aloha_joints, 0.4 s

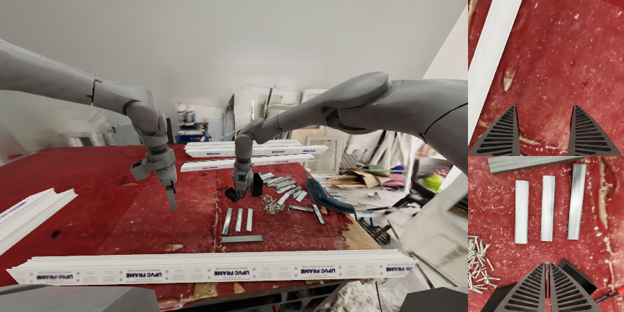R joints 36 -12 -128 -78 6 23 55, 399 -9 64, 8 0 -100, 11 99 1, 4. L joints -69 52 148 -118 109 -59 35, 296 290 152, 0 0 -100, 91 41 0, 91. Base. Camera -104 26 595, 87 1 -49, 1 -100 0
[-1.206, 0.904, 2.577, -2.052, 1.910, -1.030, 0.605, 0.76, 0.625, -0.204, -2.240, -1.354, 0.108, 0.404, 0.961, 0.04, 0.000, 0.000, 0.000]

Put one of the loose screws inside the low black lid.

[-1.206, 0.904, 2.577, -2.052, 1.910, -1.030, 0.605, 0.77, 0.581, -0.135, -2.195, -1.276, 0.253, 0.150, 1.031, 0.00, 0.000, 0.000, 0.000]
